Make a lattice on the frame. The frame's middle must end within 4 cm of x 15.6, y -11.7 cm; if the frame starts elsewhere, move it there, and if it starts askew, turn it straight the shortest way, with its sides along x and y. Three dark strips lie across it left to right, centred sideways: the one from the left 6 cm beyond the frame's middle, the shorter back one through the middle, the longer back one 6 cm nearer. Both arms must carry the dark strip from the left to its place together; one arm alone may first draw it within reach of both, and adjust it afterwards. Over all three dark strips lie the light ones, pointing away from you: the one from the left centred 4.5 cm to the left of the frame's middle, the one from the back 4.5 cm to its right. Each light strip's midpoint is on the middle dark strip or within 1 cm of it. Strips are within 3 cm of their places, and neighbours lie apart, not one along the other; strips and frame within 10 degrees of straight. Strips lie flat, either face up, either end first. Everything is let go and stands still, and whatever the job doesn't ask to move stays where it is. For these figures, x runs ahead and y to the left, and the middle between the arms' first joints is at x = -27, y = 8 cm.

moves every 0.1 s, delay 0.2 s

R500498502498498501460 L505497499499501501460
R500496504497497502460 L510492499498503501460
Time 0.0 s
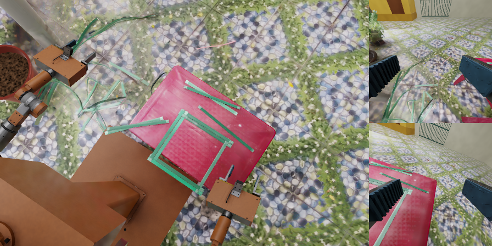C578 R555738256548539579588472460088e496715122 L402739376548541577584501446088e324728256

R500495506497496501460 L512488500499503500460
R500495505497496501467 L511489500499503501469
R501495504497497501479 L510491499499503501481
R500495505497497501492 L510490500499502500494
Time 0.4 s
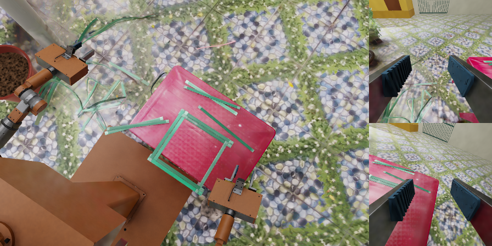C578 R555738258543544579590474466046e503716123 L405737376550545574583501444047e324729260

R500494505497497502500 L510491500499502501500
R500495504497497501500 L510490500499503501500
R500495504498497500500 L509491500
R500496504498497501500 L507492500500502500500
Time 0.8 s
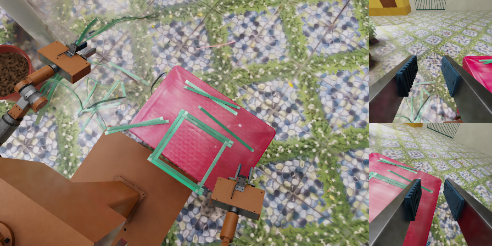C578 R555736260537549579593475472032e512716126 L410734375551548571581501441034e326730266

R500497503498498501500 L507494500499502501500e499500514
R501497502499498500500 L505494501
R500497502499498500500 L505493500500501500500
R500497502498499500500 L505495500
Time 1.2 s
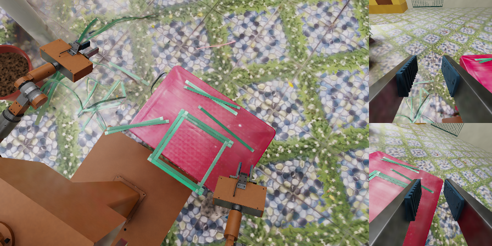C578 R555735261533552578594476476032e518717128 L413732375553550569579501439034e327730271

R500497502498499501500 L505495501500502500500
R500497502 L504495500e498500510
R500498502499498500500 L503495500500501500500
R499498502 L503496500
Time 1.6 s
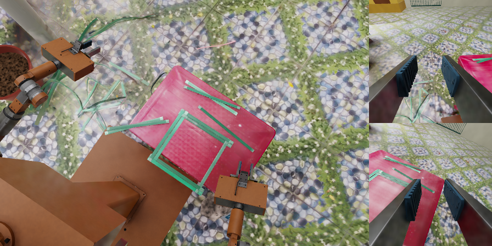C578 R555734262531555578595476478032e522717130 L415731374554551567578501437034e328730274

R500498501 L503496501
R500498501499499500500 L503496500499501500500
R500498501 L503496500
R500498501499499500500 L503495501
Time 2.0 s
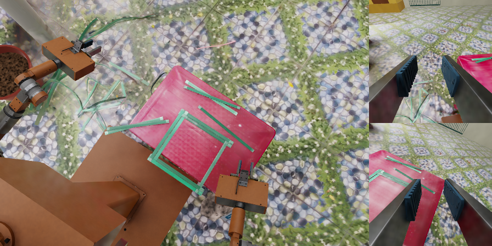C578 R554734263529556578595477481032e524717131 L416730374554552566577501436034e328730276

R499499501 L503496500
R500498502 L503496500500501500500
R499498501499499500500 L503497500e497499509
R499498501 L502496501
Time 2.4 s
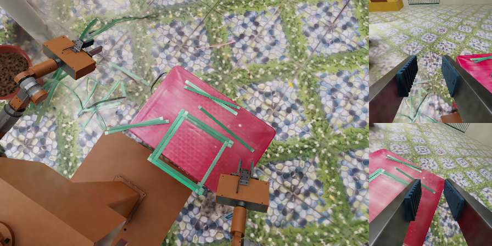C578 R555733263528557577596477482032e526717132 L417729374554553565576501435034e329730278

R500498501499499500500 L502496500500501500500
R499499501 L503496500
R500498501500499500500 L502497501
L501498501
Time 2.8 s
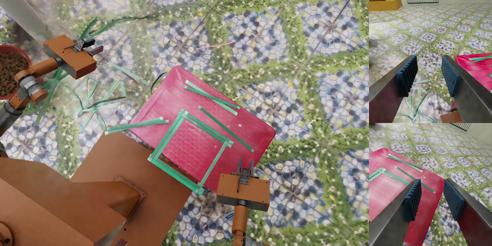C578 R555733264527559577596477484032e528717134 L418728374555553564576501435034e329730281

hold
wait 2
R501503501e500502503
R504511505497499500500e501504509
R508521510494499500500e502509519
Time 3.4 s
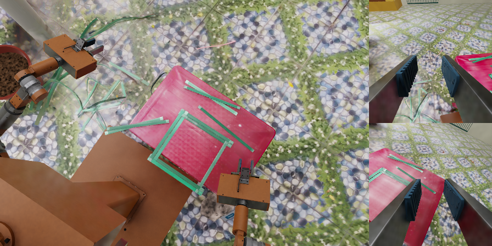C578 R555733264526559577596477485032e529717135 L419727374555553564575501434034e329730281

R510529516493498500500e502511527
R509538520490496500500e504513534
R507543525488495500500e505513542
R505545530487493500500e506512549
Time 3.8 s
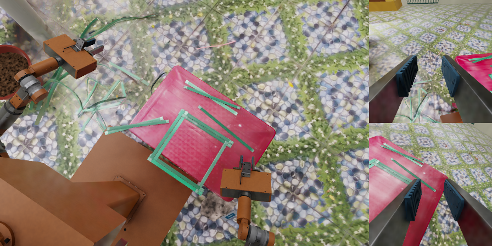C578 R558744269524566571596475491032e530720143 L419727374555553564576501434034e329730281

R501546532485490500500e507510554
R496545534484488500500e508507559
R492541536484485500500e508502562
R489536535484483500500e508498563
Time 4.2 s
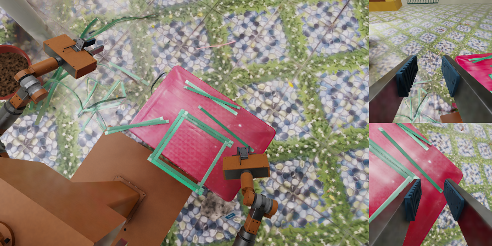C578 R560765281516581556596475509032e533725164 L419727374555553564576501434034e329730281

R488529533484483500500e508493563
R488522530484482499500e508488563
R489515526484482499500e507484560
R492509521485483499500e506481556
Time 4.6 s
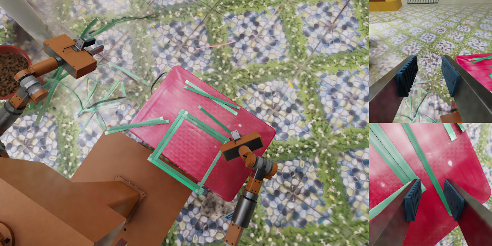C578 R556781294504593535590481540032e537723191 L419727374555553564576501434034e329730281

R494503518487483498500e505479550
R497499514488485498500e504479544
R500495510489488498500e502480538
R500494507491490499500e501482530
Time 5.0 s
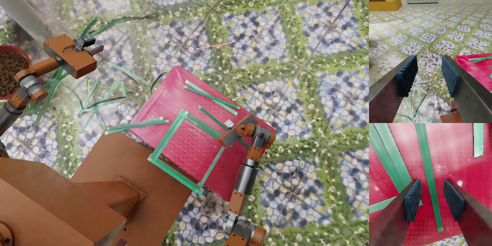C578 R553786301499599513576492565032e539715213 L419727374555553564576501434034e329730281

R500494506494493499500e501486522
R501496504497497499500e500492512
R500498501e500497505
hold
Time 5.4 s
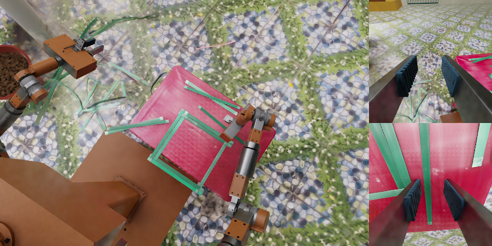C578 R553784303500600501567499574032e540709225 L419727374555553564576501434034e329730281

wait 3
R498501500
R498502501
R498503500
R497502500500499500500
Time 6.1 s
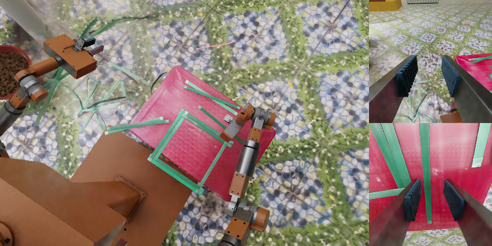C578 R553784303500600500566499575032e540708226 L419727374555553564576501434034e329730281

R497502500
R497502500
R497502500
R497503500
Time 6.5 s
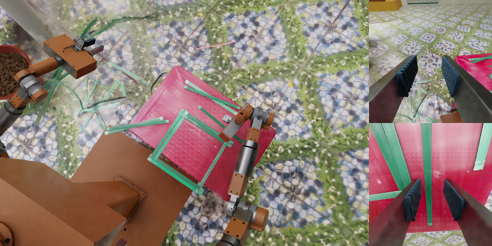C578 R552785303500600500566499575032e540709226 L419727374555553564576501434034e329730281

R497503500
R497502499499499500500
R497502500
R497502500
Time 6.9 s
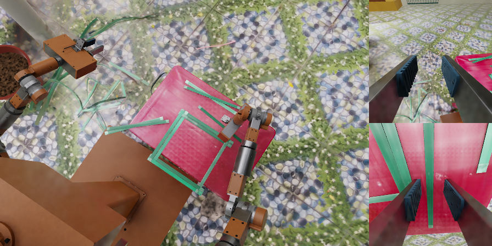C578 R551786303500600500566500575032e539709226 L419727374555553564576501434034e329730281

R498502500
R498502500
R498502500
R500503500
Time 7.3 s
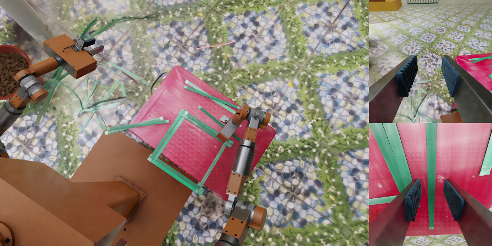C578 R550787303500600500565500576032e538709226 L419727374555553564576501434034e329730281

R500504500
R500503500
R500503500
R500503500
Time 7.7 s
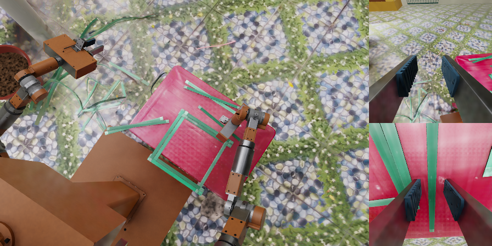C578 R550788303500600500565500576032e538709226 L419727374555553564576501434034e329730281

R499503500
R499504500
R500503500
R500502500
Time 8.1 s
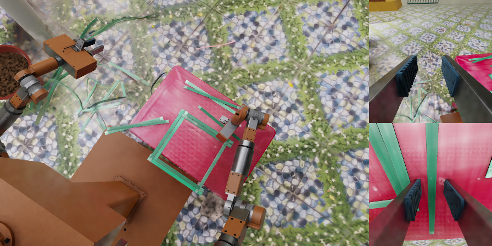C578 R550789303500600500565500576032e538709226 L419727374555553564576501434034e329730281

R500503500
R500503500
R500502500
R499502500
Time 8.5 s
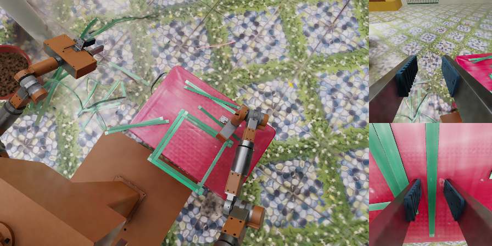C578 R550790303500600500565500576032e537709227 L419727374555553564576501434034e329730281

R499502500
R500500500
hold
hold
R500499499
R500498499
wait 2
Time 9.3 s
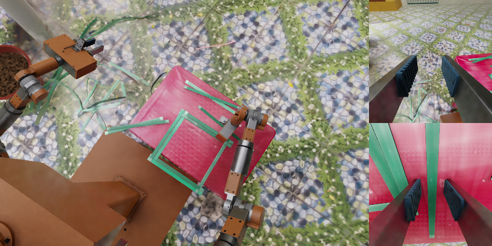C578 R549791303501600500565500576032e537709227 L419727374555553564576501434034e329730281

hold
R499500500500500500468
R500500500500500500468
R500500500500500500479
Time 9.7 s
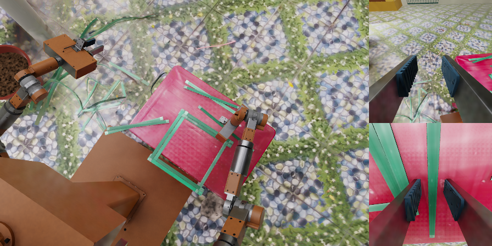C578 R549791303501600500565500576027e537709226 L419727374555553564576501434034e329730281

R500500500500500500487
R500500500500500500487
R500500500500500500487
R500494500
R500488500
R493485494500499500490
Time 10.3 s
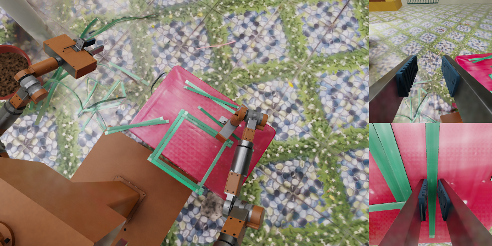C578 R549790303501600500565500576014e537710226 L419727374555553564576501434034e329730281

R484484488500498500490
R485487488500497500490
R488489490500497500490
R494495494
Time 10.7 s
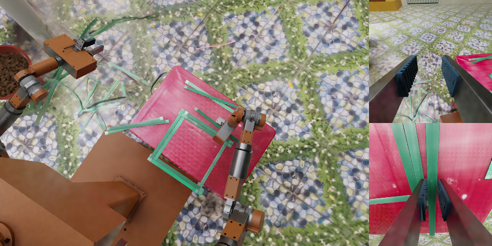C578 R545784300500600499563500578014e537711223 L419727374555553564576501434034e329730281

hold
hold
hold
hold
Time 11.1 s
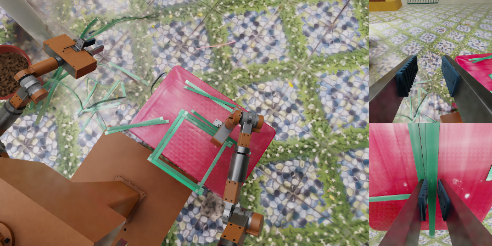C578 R542781298500600499561500579014e537713220 L419727374555553564576501434034e329730281

R495501497e498503496
R481505486500499499490e493511487
R464509473500498499490e486519475
R450510462499497499490e480523467
R442508454499497500490e477524462
R439504452500497501490e476522459
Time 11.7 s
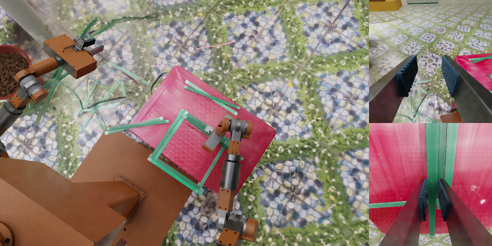C578 R531784290502600499560500580013e533719213 L419727374555553564576501434034e329730281

R444500454501497501490e477518461
R455498462e481513468
R472498475e489507481
R489499491e496502492
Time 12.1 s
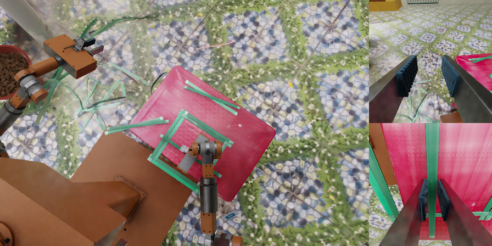C578 R507785271501600500557500582013e524727198 L419727374555553564576501434034e329730281

R498500499
hold
hold
hold
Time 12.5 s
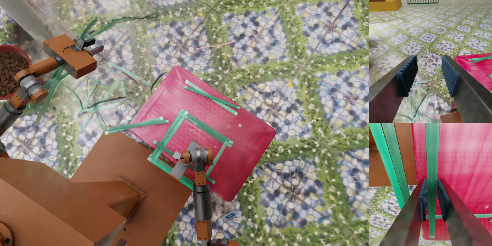C578 R502784266501600499556500583014e521728193 L419727374555553564576501434034e329730281

R500504500
R500508500
R500510500
R500510500
R500507499
R500505499
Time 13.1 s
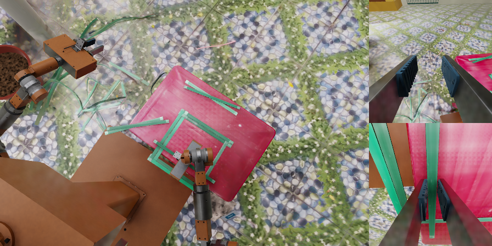C578 R502788267501600500557500582014e521728193 L419727374555553564576501434034e329730281

R500503500500499501523
R500501500500499501523
R500500500500500500518
R500500500500500500505
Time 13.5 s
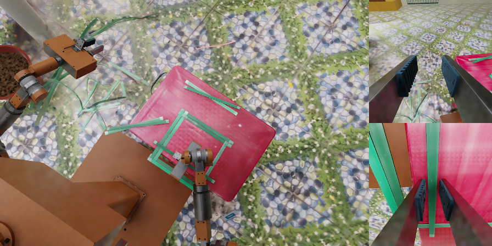C578 R502790267500600500556500583025e521729192 L419727374555553564576501434034e329730281

hold
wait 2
R500494500
R500488500
R505485509500500500513
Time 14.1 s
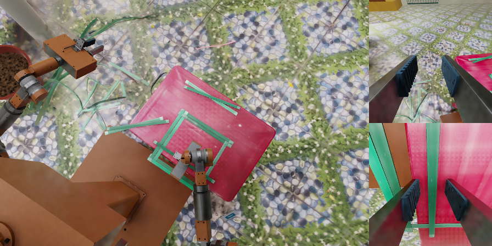C578 R502789266500600499556500583036e521728193 L419727374555553564576501434034e329730281

R510484518500500500513
R511486518501500499505
R508488515
R504493508
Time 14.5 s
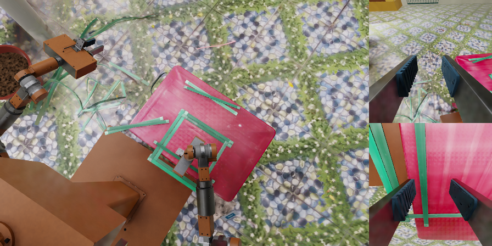C578 R505783271501600500556500583049e523727197 L419727374555553564576501434034e329730281

R501498503
hold
hold
R503501505e501499505
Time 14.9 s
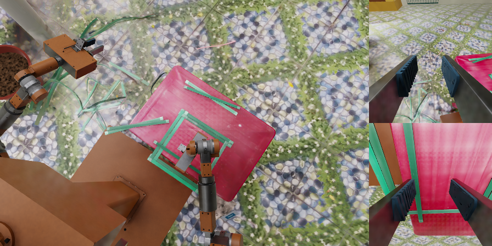C578 R507781274501600500556499583049e524726201 L419727374555553564576501434034e329730281

R510503518e503495515
R518505534e505490528
R524505545e506485537
R527504549e506481542
R527502547e506479541
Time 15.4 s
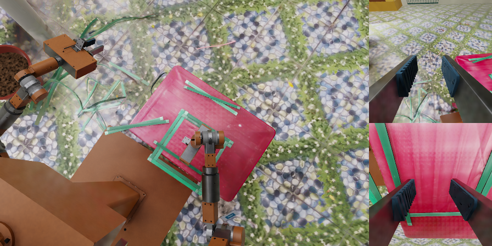C578 R512783284501600500556499583049e525723208 L419727374555553564576501434034e329730281

R524500542e505479537
R519498532e503482530
R511498519e502488518
R503499507e501495507
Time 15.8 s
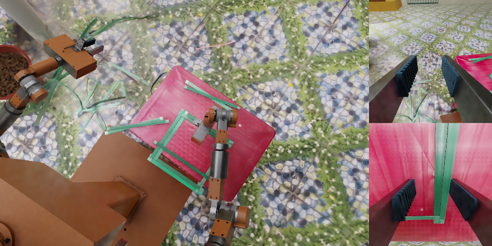C578 R524784302502600500556499583049e528715224 L419727374555553564576501434034e329730281

hold
hold
hold
hold
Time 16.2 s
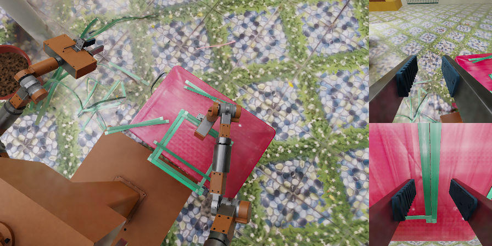C578 R526784306501600500557499582049e528713228 L419727374555553564576501434034e329730281

R500506500500499501500
R499512500
R500508499
R500508499
R500512500
R499508499
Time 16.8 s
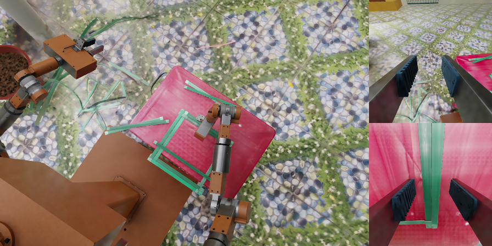C578 R525787306500600500556500583049e528713227 L419727374555553564576501434034e329730281

R500504500
R500504500
R500502500500500500495
R500501500500500500495
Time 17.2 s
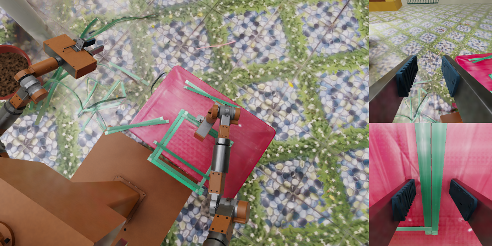C578 R525790306500600500556500583049e527713227 L419727374555553564576501434034e329730281

R500500500500499500492
R500500500500499500492
R500500500500500500492
R500500500500500500492
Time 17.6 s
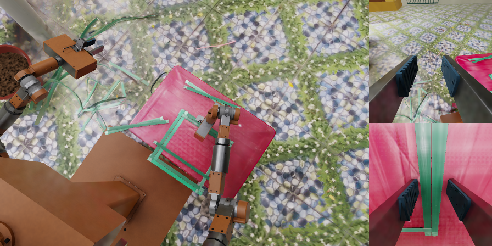C578 R525791306500600500555500583039e527713227 L419727374555553564576501434034e329730281

R500500500500500500492
R500500500500500500492
R500500500500500500495
R500500500500500500495
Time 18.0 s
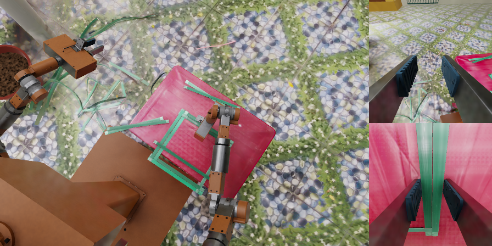C578 R525791306500600500555500583030e527713227 L419727374555553564576501434034e329730281

R502498501500500500506
R504497502
R506498503
R508499505
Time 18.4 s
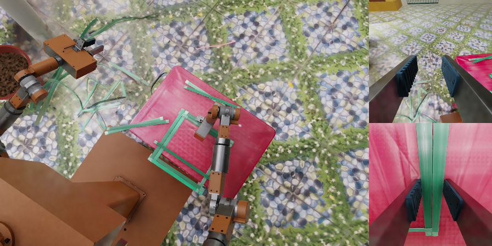C578 R526790306500600500555500583030e527713228 L419727374555553564576501434034e329730281

R511500506
R512500506
R508500504
R508499505
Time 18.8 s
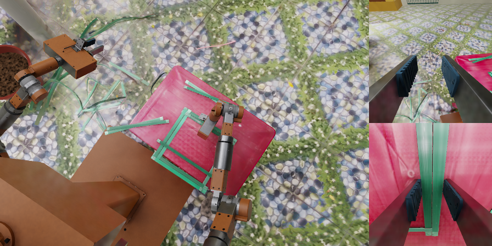C578 R529790308500600500555500584030e528711230 L419727374555553564576501434034e329730281

R511499506500499500500
R508499504
R506500504
R508500505
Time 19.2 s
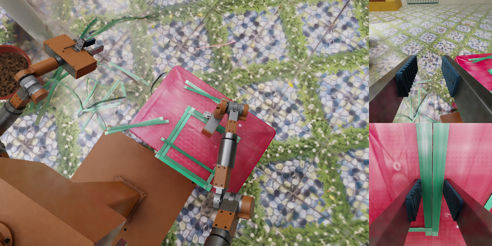C578 R533790310500600500554500584030e530709232 L419727374555553564576501434034e329730281

R507500504
R505501503
R502501501500500500514
R500500500500500500513
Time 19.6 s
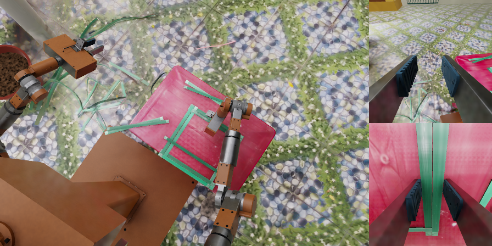C578 R537790311501600500554500584030e531707234 L419727374555553564576501434034e329730281

R500500500500500500506
hold
hold
hold
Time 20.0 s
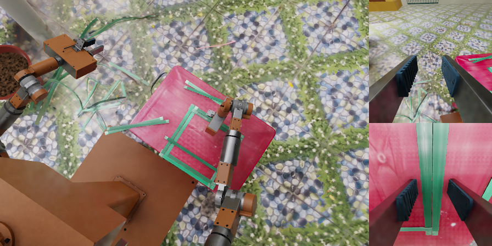C578 R537790312501600500554500584043e531707234 L419727374555553564576501434034e329730281

R500494500
R500488500
R488484501500494500495
R475481501500489500495
R471479501500488500494
R471480501500488500500
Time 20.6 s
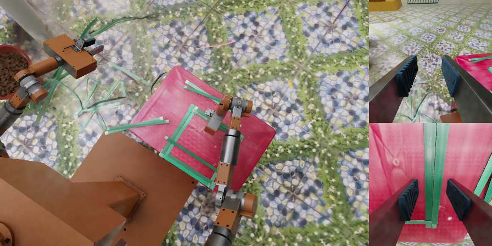C578 R533784312500600500549500587039e531707234 L419727374555553564576501434034e329730281

R476483501501488500500
R480486501501488500500
R490493501500494500500
R497498501
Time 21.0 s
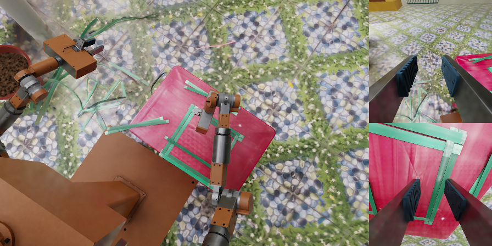C578 R522776312500600500532500595034e528708234 L419727374555553564576501434034e329730281

R500500499
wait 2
R491503501500497502500e496500502
R467509502499490508500e487501505
R440514503499483514500e478501507
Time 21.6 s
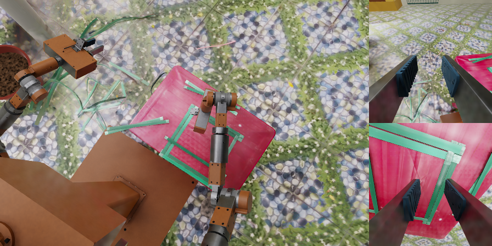C578 R519775313499600500528500596034e527708235 L419727374555553564576501434034e329730281

R423515502501479517500e472502508
R421512500502479518500e470502507
R433508498501483516500e474500506
R458504498501490510500e483500504
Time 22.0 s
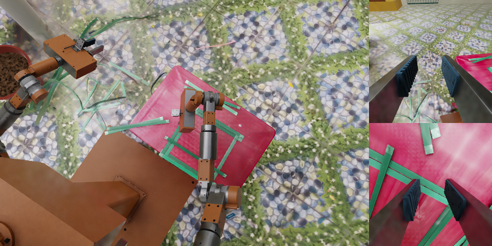C578 R493781314478598498501502600034e519708238 L419727374555553564576501434034e329730281

R484501500501497503500e494500501
R497500500
hold
hold
